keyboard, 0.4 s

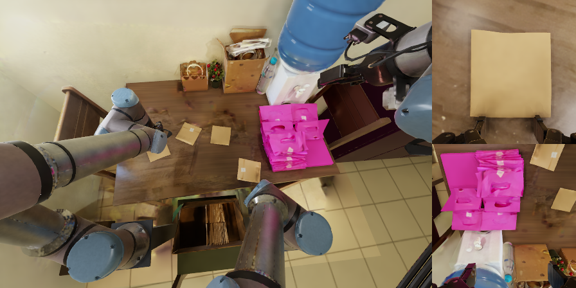R 333 326 331, -2 87 49, -100 2 -8, 88. L -296 761 367, 0 100 0, -90 0 -44, 63. Camera 769, 3 91 41, 100 -3 0

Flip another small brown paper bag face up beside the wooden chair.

L> d10 f1 s20 q1 x1
